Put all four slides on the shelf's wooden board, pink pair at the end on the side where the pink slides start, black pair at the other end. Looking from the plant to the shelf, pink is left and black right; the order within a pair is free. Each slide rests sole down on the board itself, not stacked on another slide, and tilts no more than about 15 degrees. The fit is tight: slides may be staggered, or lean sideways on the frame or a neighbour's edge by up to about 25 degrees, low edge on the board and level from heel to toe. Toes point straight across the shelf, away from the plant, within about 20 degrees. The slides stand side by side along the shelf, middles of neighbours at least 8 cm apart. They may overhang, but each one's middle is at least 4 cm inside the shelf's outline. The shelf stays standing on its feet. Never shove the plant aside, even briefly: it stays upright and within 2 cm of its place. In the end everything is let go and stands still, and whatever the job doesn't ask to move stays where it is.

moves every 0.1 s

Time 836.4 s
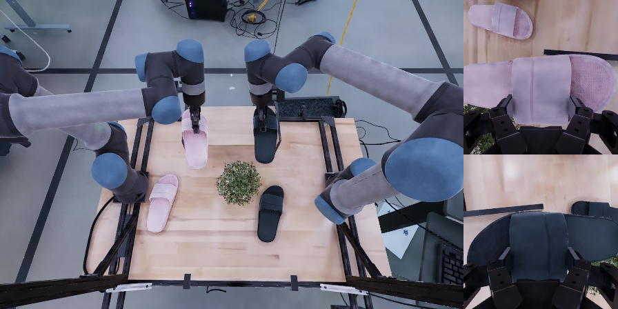C565 R525694377516596477486479403064 L463694373493596474494526596066

R444501600495501502490 L498515560498516500490
R448503594495501502490 L498512538499510500490
R452505588495501502490 L498508523499506500490
R462508569496501501490 L499504512500503500490
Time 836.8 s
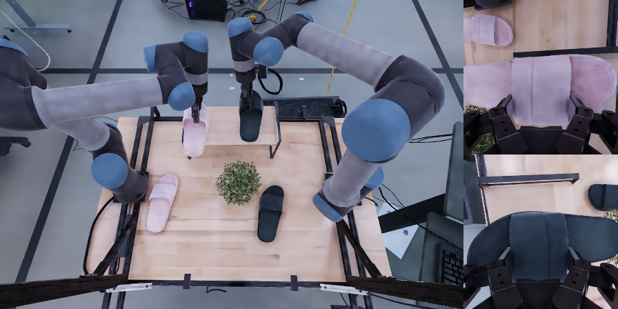C565 R513695399514595473486475404064 L463697384489596473504527596066

R472510553497500501490 L500501507
R482508534 L500499504
R490505521 L500498503
R495502511 L500498502
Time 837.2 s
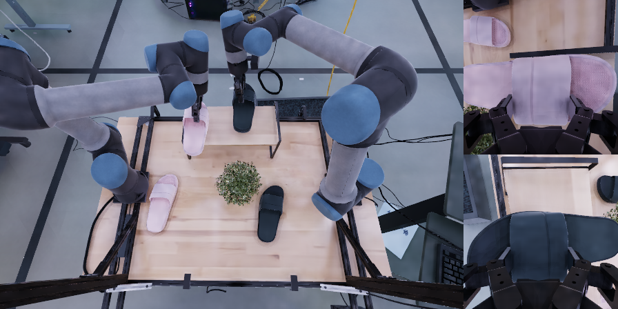C565 R507698409514595471486473405064 L463698385489596473505527596066

R498500506
R500498503
R501498501
R501498500
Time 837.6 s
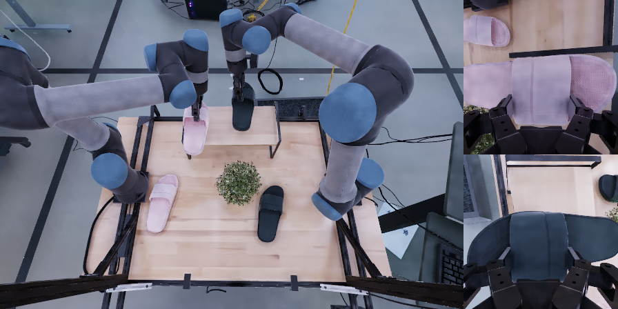C565 R507698410513595471486473405064 L463697386490596474505527596066

R501499499
R501499498
R501499498
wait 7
R499507501 L501507500
R499513501500500499490 L501513500500500499490
R499523501 L502523500
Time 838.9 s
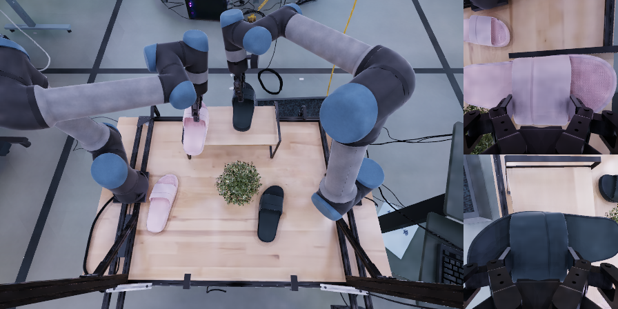C565 R507698410513595471486473405064 L463698386490596474505527596066

R500532501500500498490 L502531501500501498490
R500536501 L502534501
R500537500 L502535500
R500531500 L501529500
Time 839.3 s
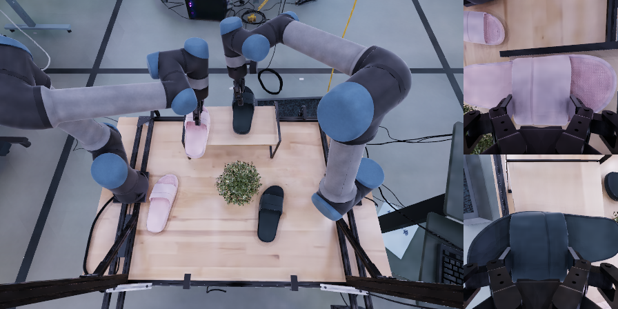C565 R507705410514595471486473405064 L463706386491596474506527596066

R500526500 L500524500
R500518500 L500516500
R500513500 L500511501
R499509500 L500507501
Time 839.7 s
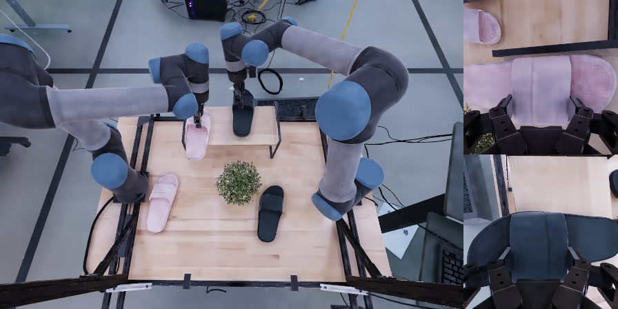C565 R507710410514595471486473405064 L463710386491596474506527596066

R499507500 L501504501
R499505500500500499514 L500503501500500500514
R500505500500500499514 L500503501500500500512
R500504500500500500514 L500502500500500500512
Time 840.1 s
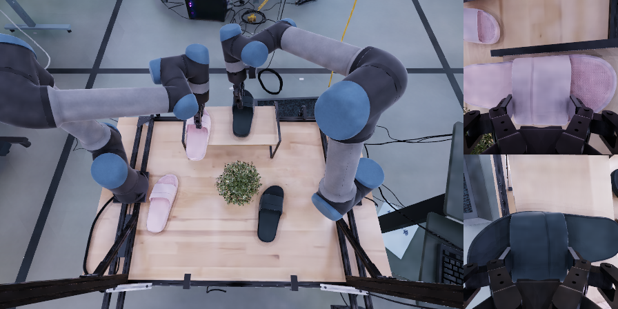C565 R507711410515595471485473405064 L463711386491596474506527596068

R500503500500500500514 L500502500500500500512
R499495502500500500514 L501495502500500500508
R498488503 L501488504
R497476504 L501476504
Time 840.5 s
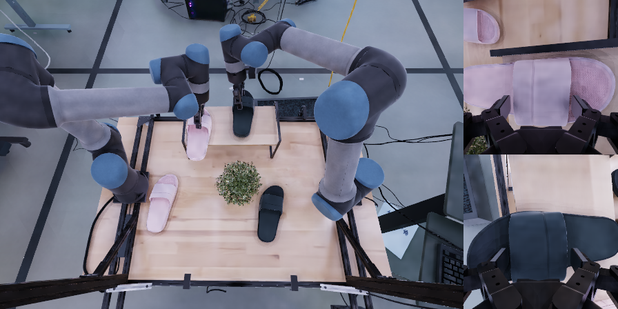C565 R507711411515595471485473405078 L463710386491596474506527596078

R496465504 L501465505
R499461487501500502507 L495461489501500502507
R503460469502501503507 L489461474502500503507
R510467444503501505507 L479469450502501505507
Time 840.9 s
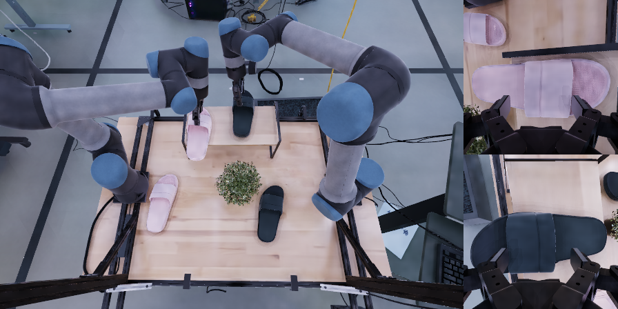C565 R506703408514595471485474405080 L462702384490596474506527596081

R516476423504502506507 L470477431503502507506
R522492410504502507500 L462493418503503508500
R527505402504502507500 L456506411503503509500
R531519401503502508500 L452524411502504510500
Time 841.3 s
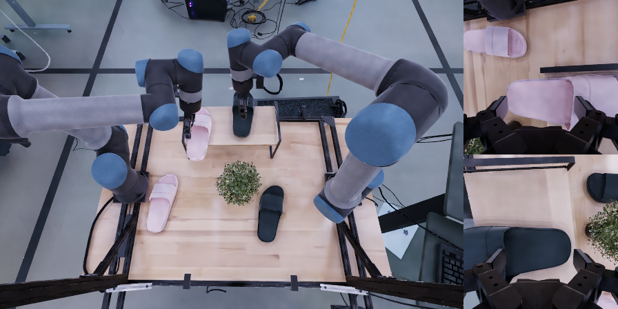C565 R511701388510596474485476404085 L455700366483596476506525597085

R534530401502502508500 L450537414501504510500
R536537403502502508500 L450550419500504510500
R538541404501502508500 L451558423500504510500
R540540403502503508500 L452565427499504510500
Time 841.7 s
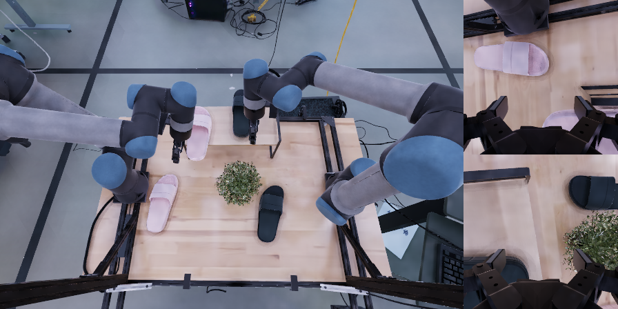C565 R518708368504597475485476404085 L444709348476594477507525597085

R541538403502503508500 L452569430499504510500
R542536402502504508500 L455567438498504509500
R542535402503504508500 L459564445498503508500
R542537403502504508500 L467553458499502506500
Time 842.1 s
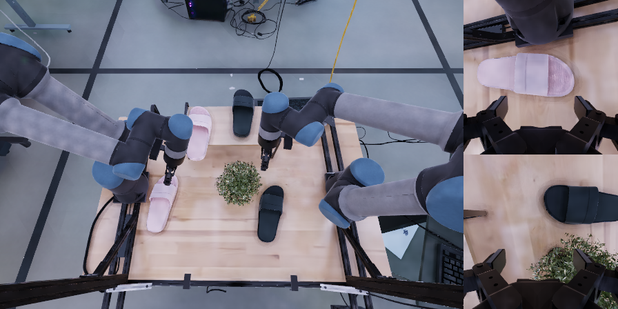C565 R528718344498597477484477404085 L433725332467592477508527596085

R541539404502504508500 L475542470499502504500
R537541413502503508500 L483527481
R533542421501503507500 L490516489
R525538440501502506500 L495508494
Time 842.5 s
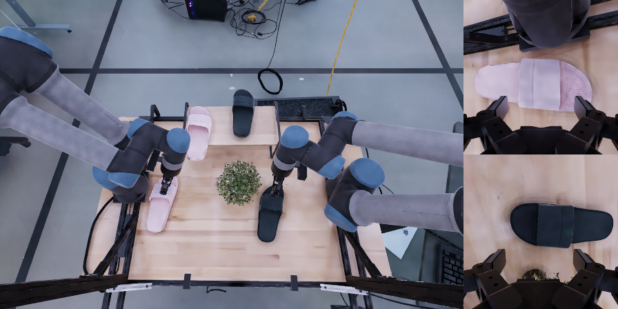C565 R538729320490597479482477404085 L428735325464590477508528596085

R517533456501501504500 L497504497
R510522473 L499501498
R505513485
R502506492
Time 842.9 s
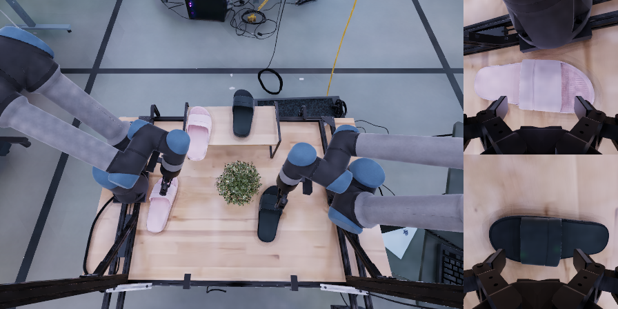C565 R541735311488597480482478404085 L427736325464590477509528596085

R501502496
hold
hold
hold
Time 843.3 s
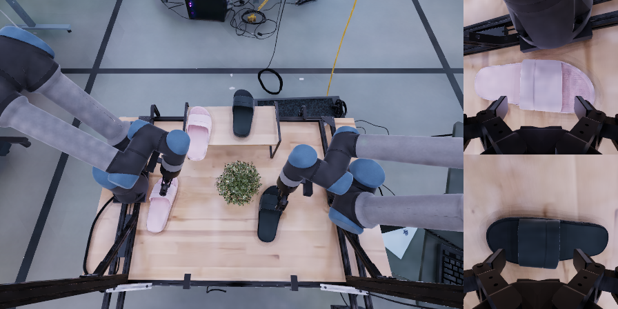C565 R541736311488597480482478404085 L427736324464590477509528596085

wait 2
R498504500 L498505499
R497510499 L496510498
R495520497 L492519495
R494530495 L489528493
R495533494 L487532492
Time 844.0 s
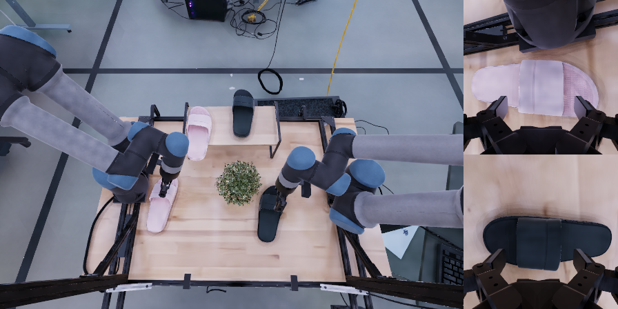C565 R540739310487597480482478404085 L426739323464590477509528596085

R495535494 L486533492
R497529494 L488528493
R498524495 L490523495
R499516496 L493515497
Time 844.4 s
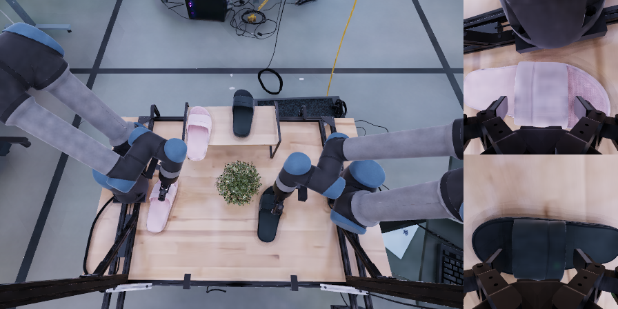C565 R539746309487597480482478404085 L423746322464590477509528596085

R499511498 L495510498
R500507499499500500460 L497506499501499500460
R500504499499500500460 L498504499501499500460
R500503500499500500460 L499503500501500500460
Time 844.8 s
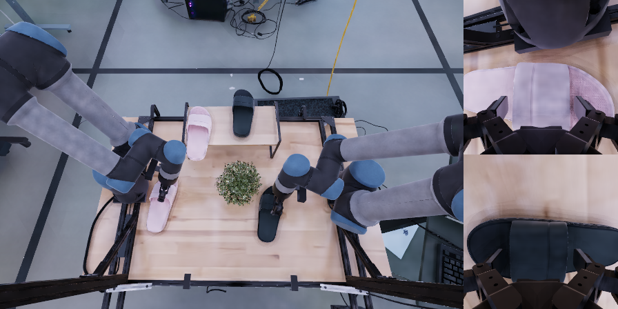C565 R539748308487597479482477404085 L422747321464590477508528596084

L499502500
R500501500500500500460 L499502501500500500460
R500501500500500500460 L499501501500500500460
R502494503500500500460 L500493501500500500460
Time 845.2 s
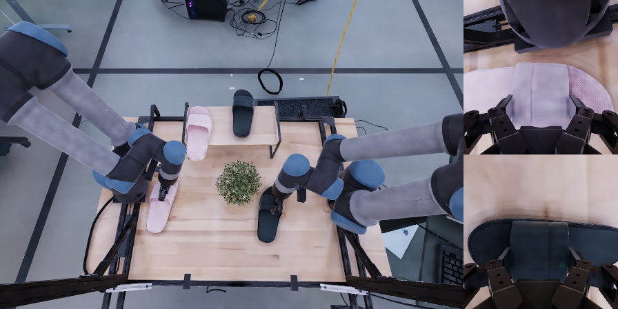C565 R539749308487597479482477404065 L422748321464591477508528596066

R503488505500500500460 L500486501500500500460
R508471514 L505465506501499500490
R511456522500500499490 L510446509502498500490
R514436533500499498490 L518425517503496500490
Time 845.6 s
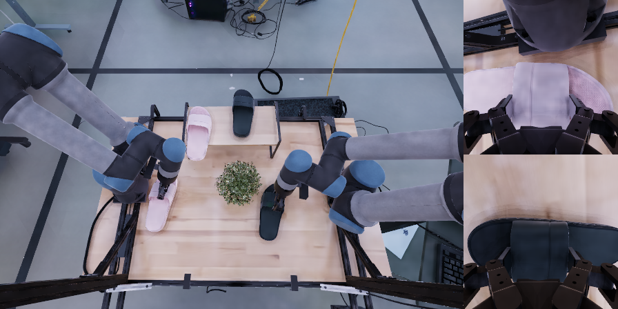C565 R540743311488597479482477404065 L423741322464591478508527596066

R516421542500499497490 L524409524504495499490
R513411549500498496490 L530400532504494499490
R509405553500497496490 L534396539504493499490
R498405558501496496490 L538399550504493499490
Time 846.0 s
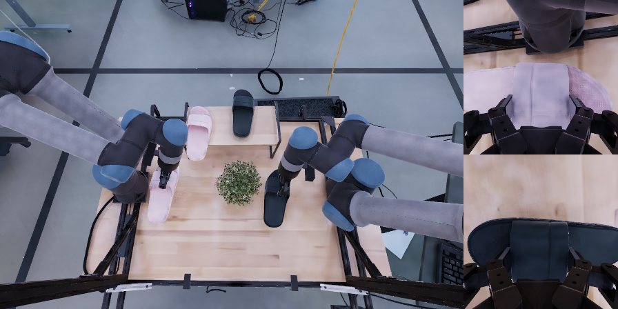C565 R543724322491597478483477404065 L430719328466591479503524597066

R488407562502495496490 L541403558503493499490
R479414569503494497490 L545415570503493500490
R472421576503493498490 L548425579502493500490
R475433586502492500490 L552439588500494500490
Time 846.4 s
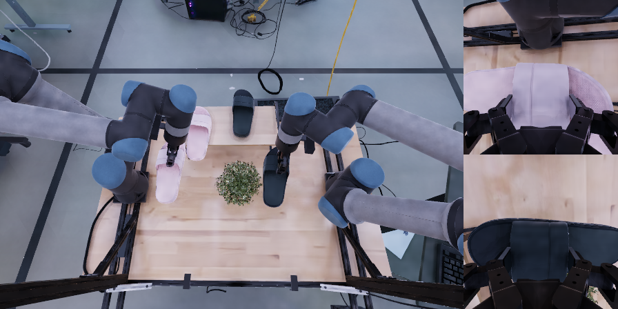C565 R540706335494598479486478403065 L440700341467592479498521598066

R479443594501491502490 L554450594499494500490
R485455602500490504490 L557462599498495500490
R490464607500489505490 L558470602498495500490
R493475603499490505490 L560479603497495500490
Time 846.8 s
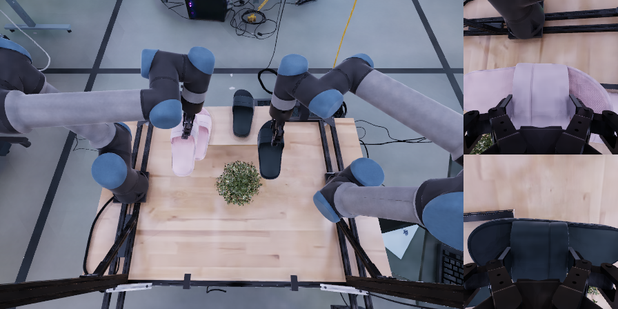C565 R534692361494598479495478402065 L455688365468592477493522597066

R493483597499490505490 L562485604497495500490
R495493577499492504490 L563493604496495500490
R496500558499494503490 L563498604496494500490
R497502537499496502490 L559505598496495500490
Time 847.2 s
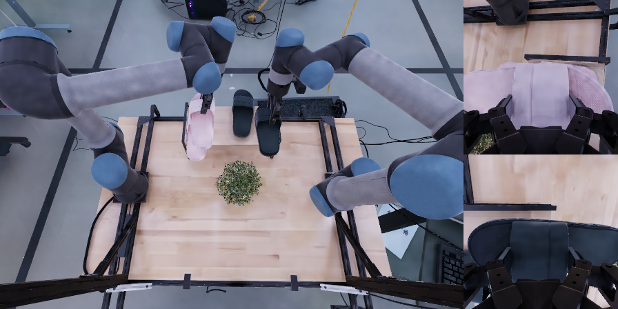C565 R533690381492597477503477403065 L471685389469591473489525596066

R498501522 L555510592497495500490
R499500512 L543514573498496500490
R499498506 L532516556498497500490
R499498503 L519512537
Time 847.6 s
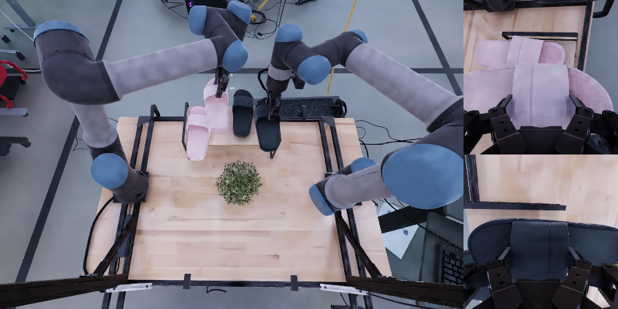C565 R533691384492597476505476403065 L483688407470591470486527595066

R499497502 L510508522
R500497502 L504504513
R500498501 L501502507
L500500505
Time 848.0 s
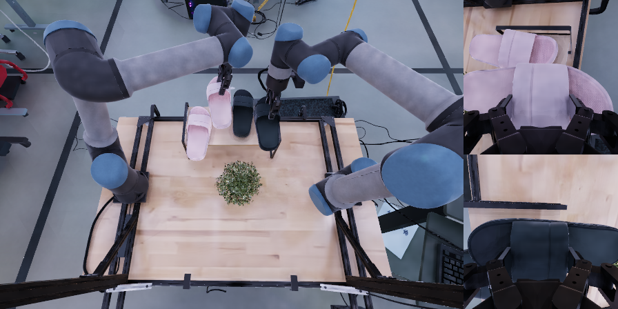C565 R533691385491597477505477403065 L485690411470590469485528595066

L499500503
L499499503
L499499502
hold
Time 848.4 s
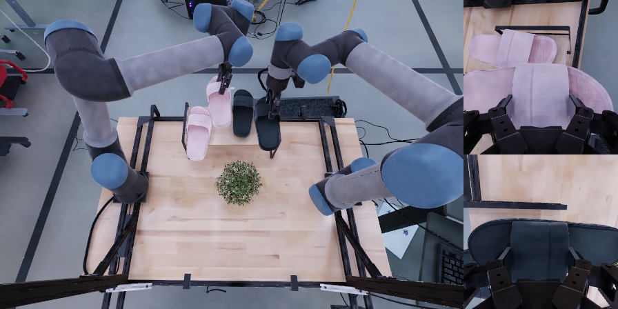C565 R533691385492597477505477403065 L485690412470590469485528595066

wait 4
R500506499 L501506499
R500512499 L501512500501500501490
R500527499 L502527500
R500540500 L502540500
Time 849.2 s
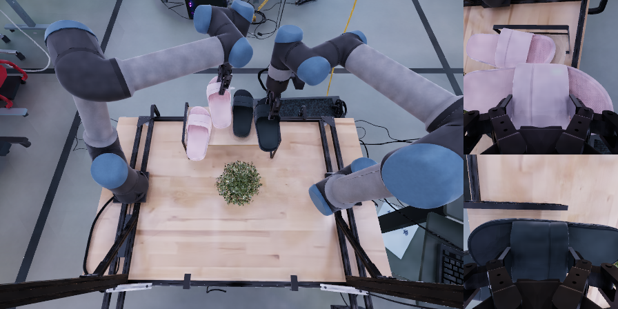C565 R533693385491597477505477403065 L485692412470590469485527595066

R500547500 L502547500
R500550500 L502550499
R500546500 L501545499
R500541500 L501540498
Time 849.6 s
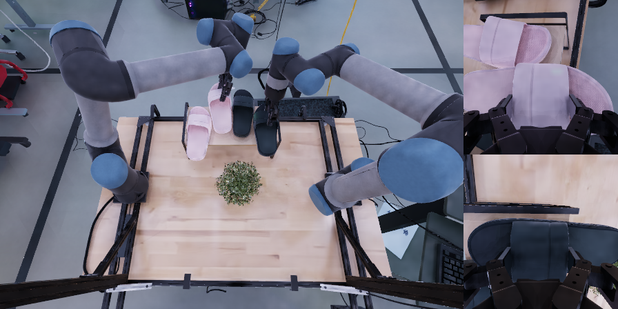C565 R533704385491597477505477403065 L485703412470590469485527595066

R500532500 L501531498
R500524500 L501524498
R500517500 L501516498
R500511500 L501511498
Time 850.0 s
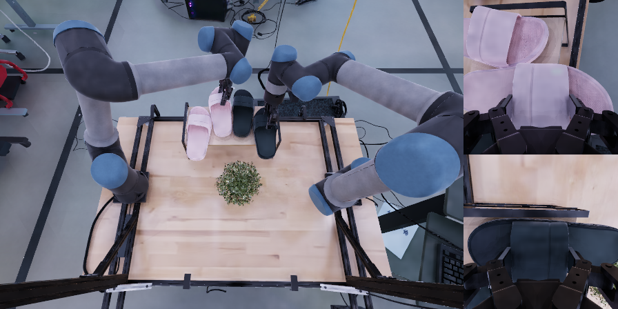C565 R533710385491597477505477403065 L485709412470590469485527595066

R500507500 L501507498
R500505500 L501505498
R500504500499501500514 L501504498500501500514
R500503500499501500513 L501503498500501500512
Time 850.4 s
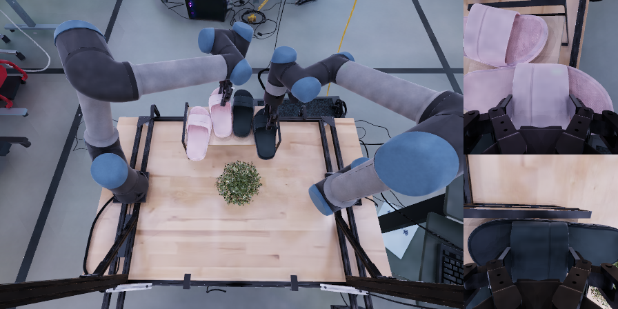C565 R533711385491597477505477403065 L485710412470590469485527595066

R500502500499501500513 L500503498500500500512
R500501500500500500513 L500502499500500500512
R501495501500500500513 L502496501500500500508
R501489502 L504489503
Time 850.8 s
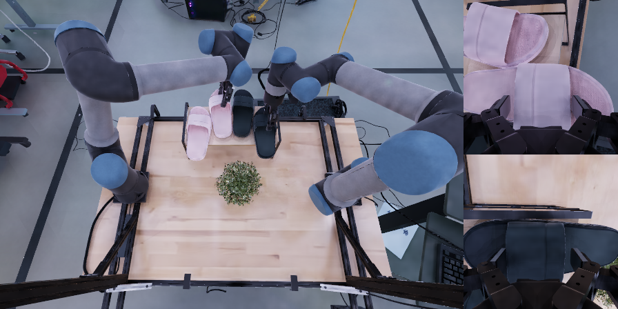C565 R533712385491597476504476403078 L485710412470590470485527595078

R502473506 L508474508
R503457510 L512460513
R503444510501500500507 L512448513500500500507
R503435509501500500507 L510439512500500500507
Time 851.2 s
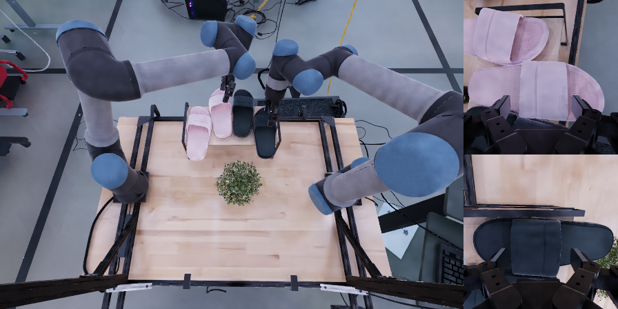C565 R533704386492597476504476403078 L488703414470590470485527595078

R502441506501500500507 L506445509500500500507
R501449504501500500507 L503453506500500500506
R501464502 L500467504
R501476501 L499479503
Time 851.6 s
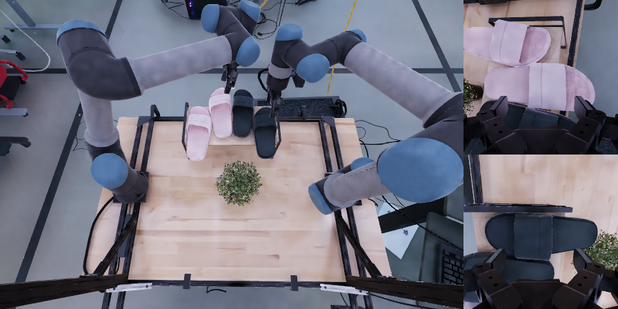C565 R534692388492597476504476403085 L489692415469590470485527595085

R501485501 L498487503
R500491500 L498491503
R500494501 L498493502
R500495500 L499495502
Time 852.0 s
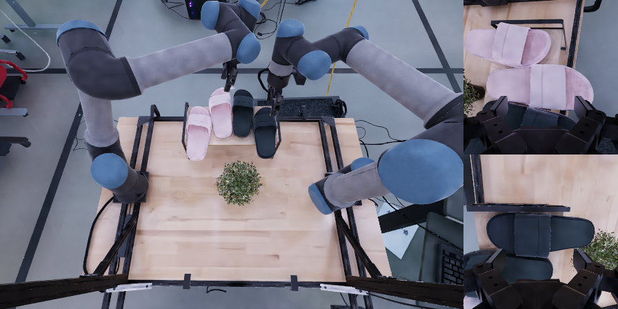C565 R534690388492597476504476403085 L489690415469590470485527595085

R500497500 L499496502
L499498501
hold
hold
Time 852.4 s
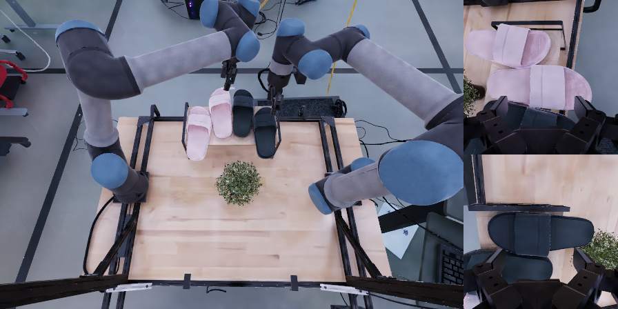C565 R534689388492597477504477403085 L489689416470590470485527595085

hold
hold
hold
hold
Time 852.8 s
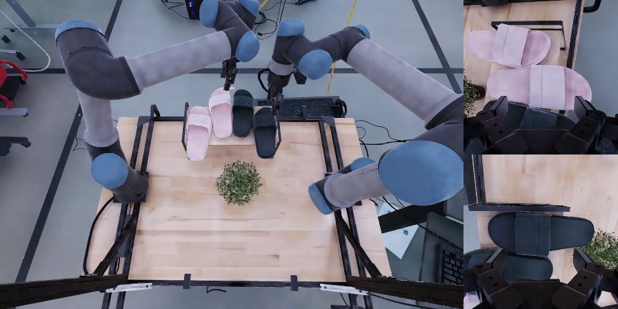C565 R534689388492597477504477403085 L489689416470590470485527595085

hold
hold
hold
hold
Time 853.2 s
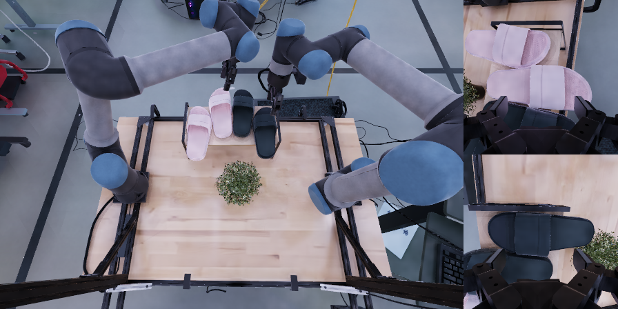C565 R534689388492597477504477403085 L489689416470590470485527595085

hold
hold
hold
hold
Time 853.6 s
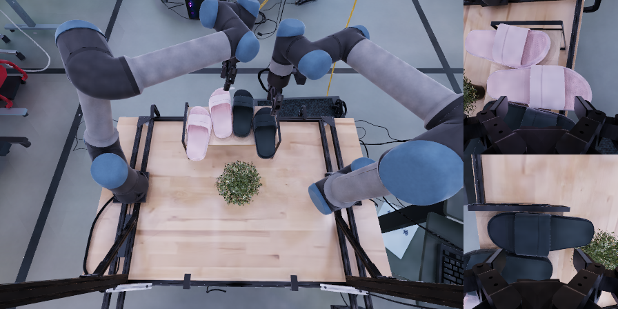C565 R534689388492597477504477403085 L489689416470590470485527595085

done
